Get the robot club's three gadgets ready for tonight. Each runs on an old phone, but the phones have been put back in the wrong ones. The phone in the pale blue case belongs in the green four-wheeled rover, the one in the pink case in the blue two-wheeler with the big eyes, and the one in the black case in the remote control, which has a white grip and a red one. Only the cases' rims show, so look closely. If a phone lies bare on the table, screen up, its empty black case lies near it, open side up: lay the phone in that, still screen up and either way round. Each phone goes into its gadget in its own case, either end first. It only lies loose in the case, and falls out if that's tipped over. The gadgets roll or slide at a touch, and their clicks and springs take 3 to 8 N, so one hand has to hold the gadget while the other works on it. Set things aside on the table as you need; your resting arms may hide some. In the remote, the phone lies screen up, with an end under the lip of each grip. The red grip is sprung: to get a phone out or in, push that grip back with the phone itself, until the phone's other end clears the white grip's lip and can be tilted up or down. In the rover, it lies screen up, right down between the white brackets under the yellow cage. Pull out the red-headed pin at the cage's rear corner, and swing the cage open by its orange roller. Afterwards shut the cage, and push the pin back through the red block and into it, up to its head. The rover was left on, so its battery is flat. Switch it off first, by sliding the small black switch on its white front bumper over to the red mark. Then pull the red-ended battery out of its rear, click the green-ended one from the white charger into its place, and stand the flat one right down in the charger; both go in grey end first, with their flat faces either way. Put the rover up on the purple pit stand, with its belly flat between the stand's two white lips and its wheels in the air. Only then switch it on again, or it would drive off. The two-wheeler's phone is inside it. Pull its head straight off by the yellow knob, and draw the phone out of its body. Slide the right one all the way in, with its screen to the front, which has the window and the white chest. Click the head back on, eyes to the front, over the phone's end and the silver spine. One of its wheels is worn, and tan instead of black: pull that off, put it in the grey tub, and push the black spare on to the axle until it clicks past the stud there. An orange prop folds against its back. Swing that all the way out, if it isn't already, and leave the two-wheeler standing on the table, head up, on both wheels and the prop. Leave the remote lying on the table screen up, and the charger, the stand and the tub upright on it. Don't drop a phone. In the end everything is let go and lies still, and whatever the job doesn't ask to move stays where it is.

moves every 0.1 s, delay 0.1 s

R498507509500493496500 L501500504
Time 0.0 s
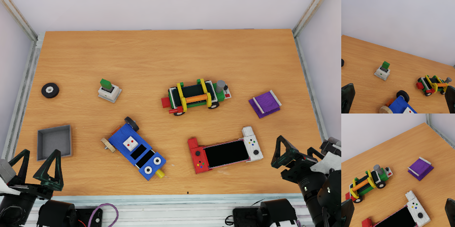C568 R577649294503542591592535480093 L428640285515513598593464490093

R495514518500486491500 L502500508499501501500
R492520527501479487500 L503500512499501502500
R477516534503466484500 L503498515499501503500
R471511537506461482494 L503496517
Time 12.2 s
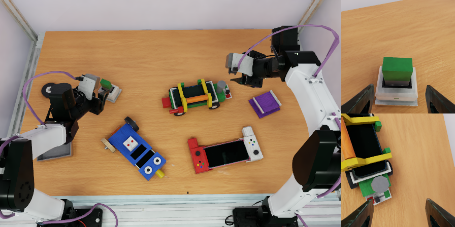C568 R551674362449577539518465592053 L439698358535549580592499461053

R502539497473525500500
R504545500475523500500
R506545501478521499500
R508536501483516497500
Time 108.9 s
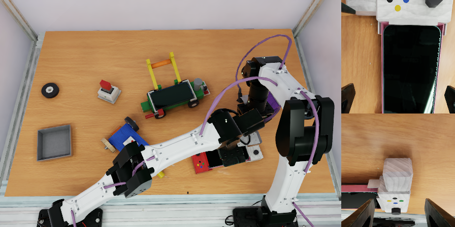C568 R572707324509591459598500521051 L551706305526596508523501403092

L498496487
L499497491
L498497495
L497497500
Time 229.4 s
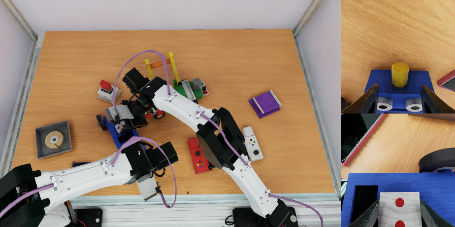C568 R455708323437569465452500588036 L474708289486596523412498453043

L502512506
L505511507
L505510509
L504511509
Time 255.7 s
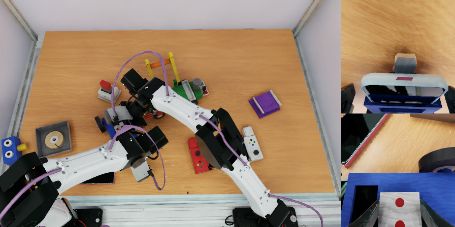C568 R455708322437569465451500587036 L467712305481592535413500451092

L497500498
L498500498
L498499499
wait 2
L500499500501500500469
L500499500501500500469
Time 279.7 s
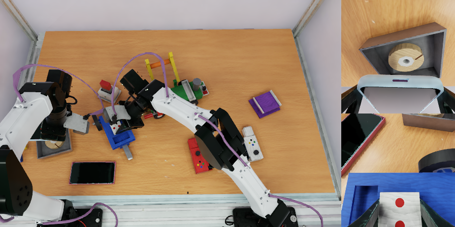C568 R451707322432565466454499589036 L405700324465594496507498400075

R512502508500504495490 L490509544506484499490
R511501507500504495490 L491509543505483499490
R511501507500503496490 L489512550503481500490
R510501506500503496490 L491511538502484500490
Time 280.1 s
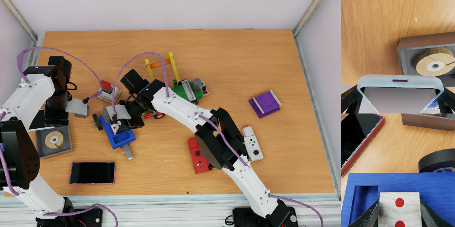C568 R452707323432565466454499589036 L402703337465593493519500402075

R509501505500503496490 L490512534501484500490
R509501504500503496490 L490510531500483500490
R508501504500502496490 L487511540500481501490
R507501504500502496490 L489510531501484501490
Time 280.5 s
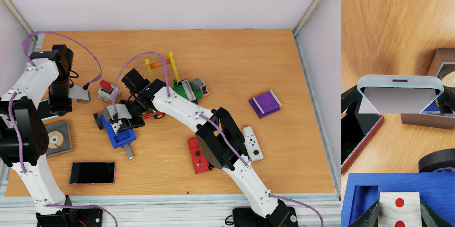C568 R453707323432566467455499589036 L400706347465593490530501405075

R505501503500502497490 L490512524499485501490
R505501503500502497490 L491510518498485501490
R505501503501502497490 L491506520499486501490
R505501503501501497490 L491511515499489500490
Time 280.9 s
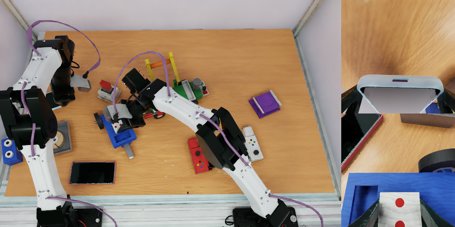C568 R453707324432566467456499590036 L398710357466593487541502409075

R504501502 L493514505497491500490
R502500500 L494515500497493500490
L495515500499494500490
L496511500500496500490
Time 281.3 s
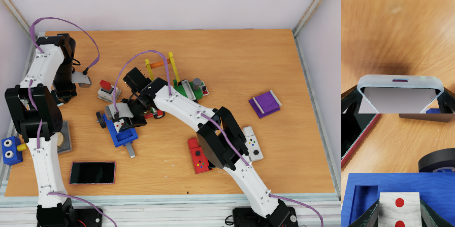C568 R454708325434568468457500590036 L398714358466592482545499411075

L496510500501496500490
L496513501501496500490
L496514501501497500490
L495514503502497500490
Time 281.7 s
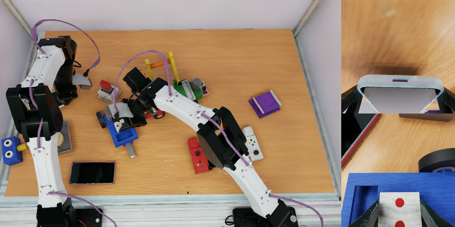C568 R454708325434568468457500590036 L398715357466592481546498411075

R499499498 L495516504502497500490
L496515504502497500490
R499499499 L495512504502497500490
R498499499 L495511503502497500490
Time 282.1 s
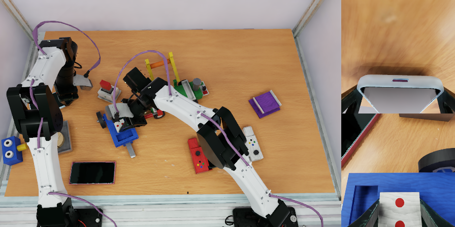C568 R454708325434568468457500590036 L398717358466592482546499411075

R498499499 L496510503501497500490
R498499499 L496509502501497500490
R498499498 L496508503501497500490
R497499498 L496507503501497500490
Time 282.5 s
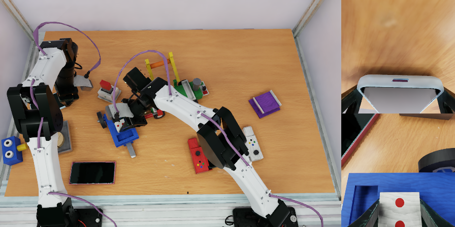C568 R455708325434568469457501590036 L398718358466592481546499411075

R497499499 L496505503
R497499499 L497505502
R497499499 L497505501
R497499499 L498504500
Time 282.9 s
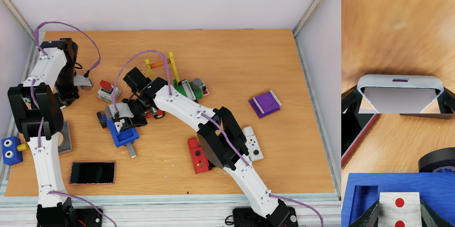C568 R455708325435569468457501590036 L397718358466592482548501412075

R497499499 L498504500
R497499499 L498504500
R497499499 L498504500
R497499499 L498503500
R498499499 L498504500
R498499499 L498503500
R498499499 L498503500
R498499499 L498503500
R498499499 L498503500
L498503500
L498503500
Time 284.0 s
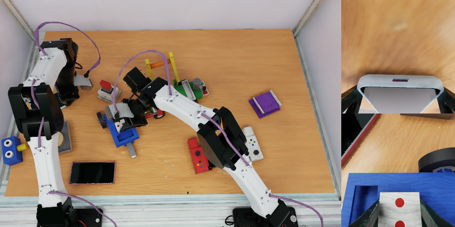C568 R455708325435569468457500590036 L397718358466592482548500412075

L498503500
L498503500
L498503500
L498503500
L498503500500500499518
L498503500500500499518
L498503500500500499515
L502502500
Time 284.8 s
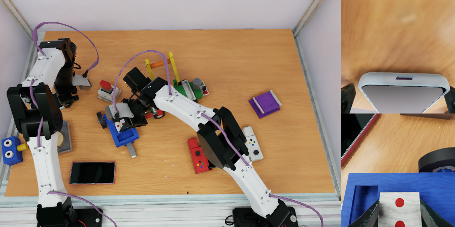C568 R455708325435569468457500590036 L395719358466592481550500413092

L508502500
L510502501
L510502500
L508502499
L511485500
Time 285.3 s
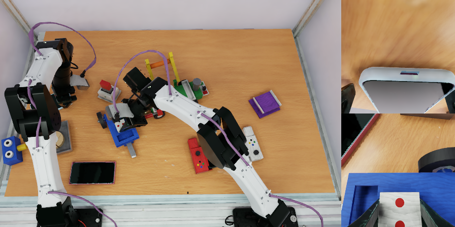C568 R455708325435569468457500590036 L394719358466592481549500413092

L514469501499502499500
L514463489501506500500
L512458474501509502500
L507460466501509502500
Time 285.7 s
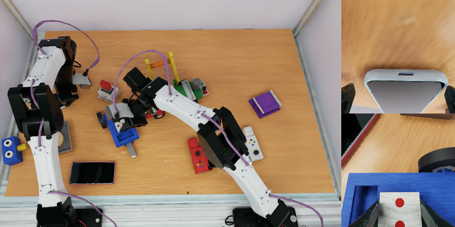C568 R455708325435569468457500590036 L398717353465591479544497410092

L503453469506511503500
L501456469507513504500
L500460466507515505500
L499463481509512505500
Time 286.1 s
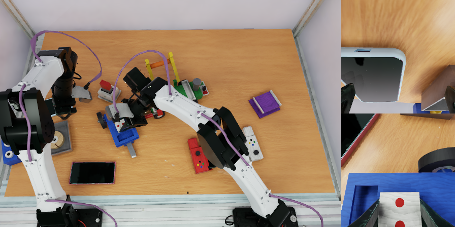C568 R455708325435569468457500590036 L400712340463591481536495407092

L499464484510513506500
L499467480510513506500
L500468468508514507500
L500467477508512506500
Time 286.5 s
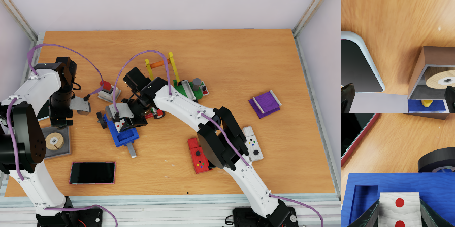C568 R455708325435569468457500590036 L402707328459591488523498403092

L503468481509512505500
L506472478509512505500
L510475469508512504500
L515474467508511503500
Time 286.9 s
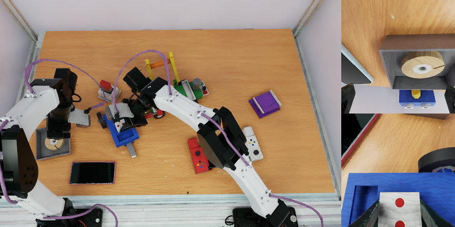C568 R455708325435569468457500590036 L405703318457590496512501401092

L518475471509509502500
L519479473508508502500
L523485472506506501500
L526487471506503500500
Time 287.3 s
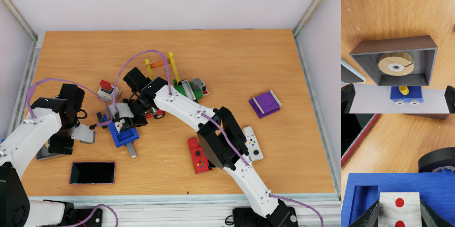C568 R455708325435569468457500590036 L413701309458590505500506400092

L528489469505501500500
L519489475504499500500
L520492475503497499500
L523496474502496498500
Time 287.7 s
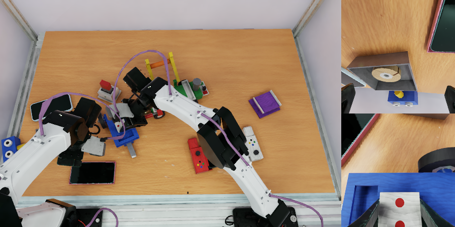C568 R455708325435569468457500590036 L421701302458590509496508400092

L531499469500496498500
L523497475500496498500
L523499477500493498500
L524503478498492498500
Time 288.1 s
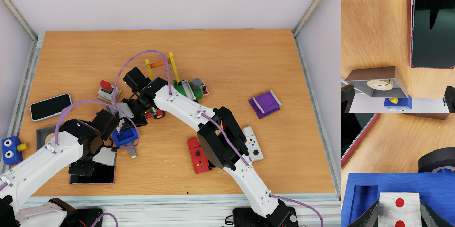C568 R455708325435569468457500590036 L430702297460591510494508400092

L529507475497493499500
L524505479497494499500
L519503482497492499500
L516501485498492499500
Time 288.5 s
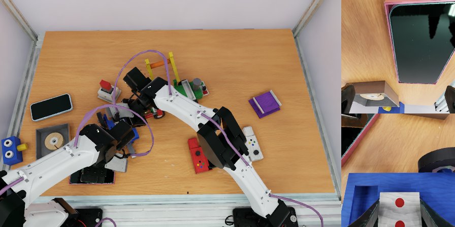C568 R455708325435569468457500590036 L439706291460592506495505400092

L516500486498493500500
L516498488498495499500
L514496492499495499500
L512494495500495498500
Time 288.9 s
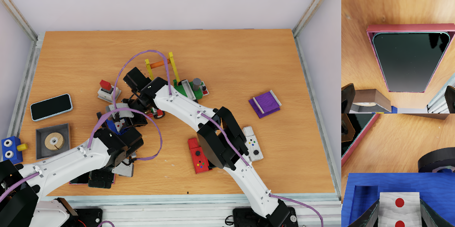C568 R455708325435569468457500590036 L443710287459591502498501400092

L512493497500496498500
L512493497500496498500
L513493498500496498500
L513493498501497498500
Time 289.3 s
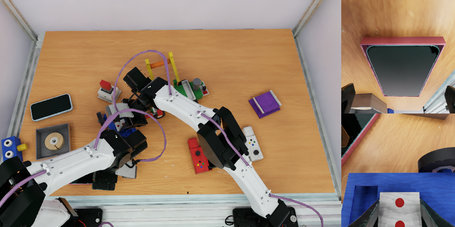C568 R455708325435569468457500590036 L445711286459591500499499400092

L510492499501497498500
L508490500501497498500
L506490502502497498500
L505490502502498498500
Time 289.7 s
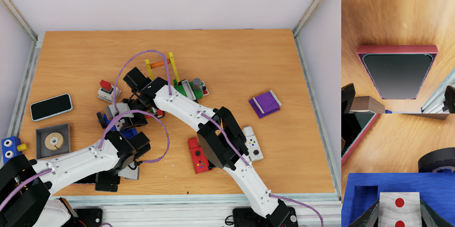C568 R455708325434569468457500590036 L446711285459591499500499400092

L504490502502498499500
L505490502
L504490501
L501492500
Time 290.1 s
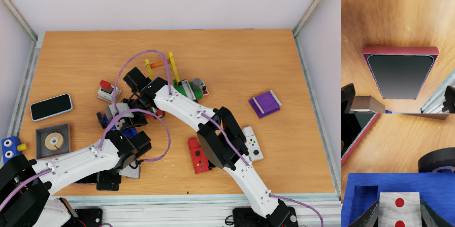C568 R455708325434569468457500590036 L448710286461592500501501400092

L498495498
L498496498
L499497499
hold
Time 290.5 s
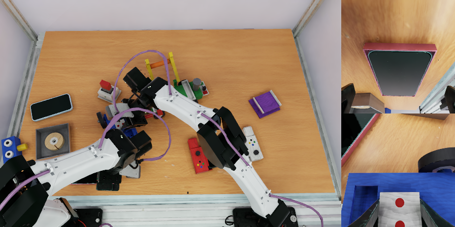C568 R455708325434569468457500590036 L447709286460591499502500400092

hold
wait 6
L501509501
L501515502
L501518502
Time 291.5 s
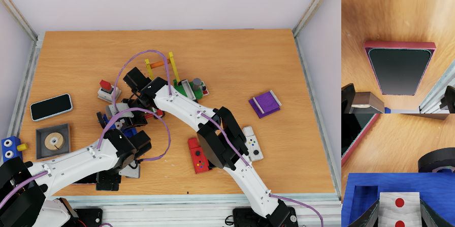C568 R455708325434569468457500590036 L448709286461592500502501400092

L500522501
L499522500
L499519500
L499517500
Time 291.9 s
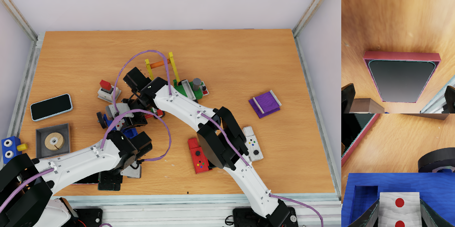C568 R455708325434568468457500590036 L448713286461592500502501400092

L499516500
L498514500
L498515499
L498516499
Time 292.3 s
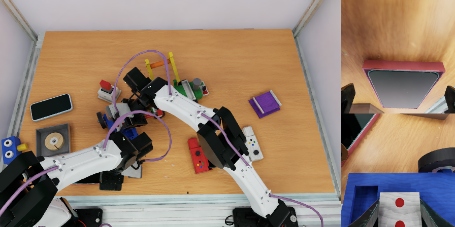C568 R455708325434568468457500590036 L448715287461592501502502400092

L497514499
L497512499
L497509499
L497508498
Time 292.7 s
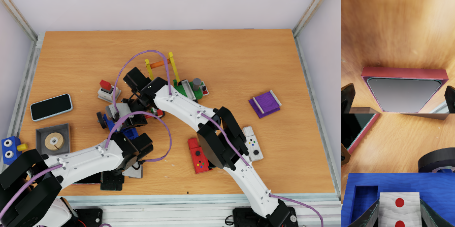C568 R455708325434568468457500590036 L449717287461592501502502400092

L496508498
L496508498
L496507498
L498504499
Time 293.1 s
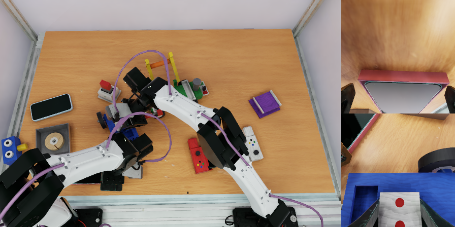C568 R455708325434568468457500590036 L448718286460592500502501400092

hold
hold
hold
hold
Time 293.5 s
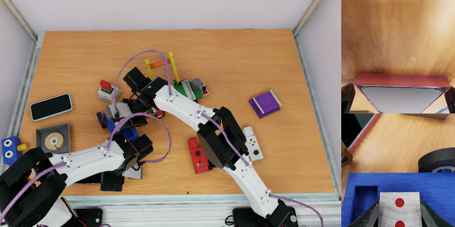C568 R455708325434568468457500590036 L448719286461592500502501400092

L499500500500500501469
L500500500500500501469
L499500500500500501480
L500500500500500501487
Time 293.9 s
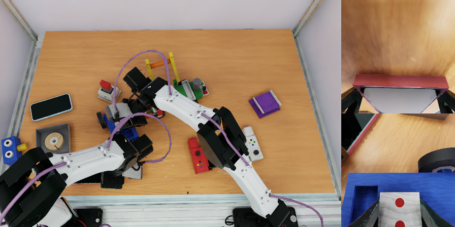C568 R455708325434568468457500590036 L448719286460592500502501400075

L500500500500500501487
L500500500500500501487
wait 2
L500488500
L499476500
L501469498500502500490
L502464495500504500490
L505468488501511500490
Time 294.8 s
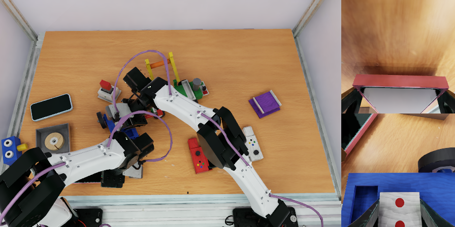C568 R455708325434568468457500590036 L449715287460592500501501400075

L508475481500517501490
L510482478500520501490
L510486478500522502490
L509487479501521502490
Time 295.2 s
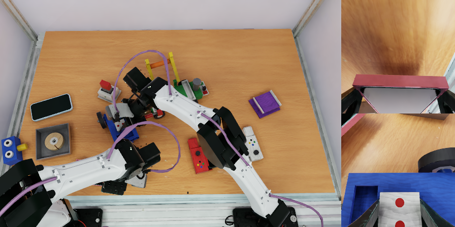C568 R455708325434568468457500590036 L455711280462592508480501402075

L508488480501522502490
L508488479502524502490
L509488479502526502490
L510488480503528502490
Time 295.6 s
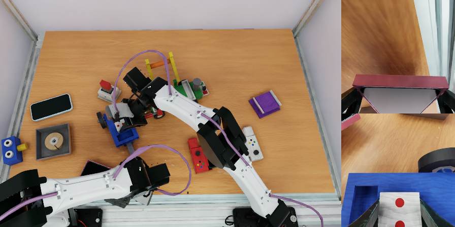C568 R455708325434568468457500590036 L461710272465592517457500410075

L511488483503528502490
L512488489504527502490
L514488494504526501490
L517487500504524501490
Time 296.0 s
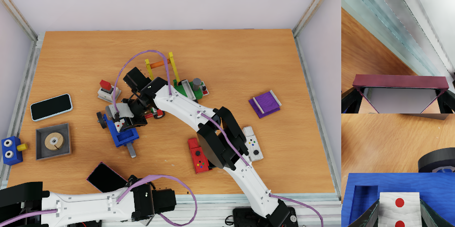C568 R455708325434568468457500590036 L464710266469592524437499422075

L521487505504523500490
L523488511504521499490
L522490515505520499490
L526491524505521499490
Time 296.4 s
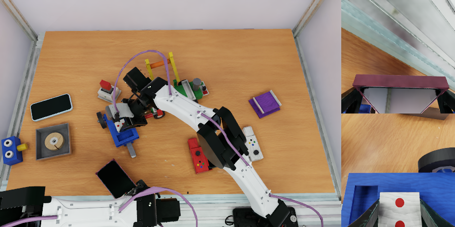C568 R455708325434568468457500590036 L470709267473592530422498437075

L530490530505521498490
L528490528505517498490
L525491529505514497490
L521491527505513498490
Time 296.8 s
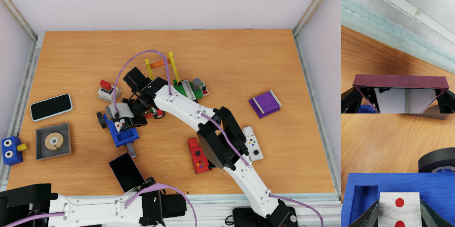C568 R455708325434568468457500590036 L476709272478592533413497450075

L517491524505510498490
L513494523505508497490
L510496521506505497490
L507496518506503497490
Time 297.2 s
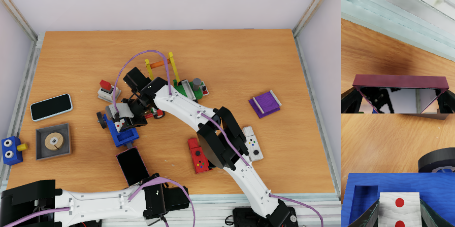C568 R455708325434568468457500590036 L478710275481592534410498456075

L504498517506502497490
L501499516505501498490
L500500516505501498490
L499500516505501499490
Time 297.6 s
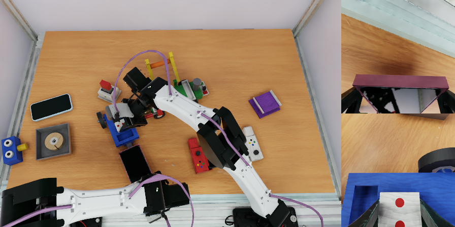C568 R455708325434568468457500590036 L479711277482592535410499456075

L499501515505501499490
L499501515505501499490
L499499514506500499490
L500496512506500498490
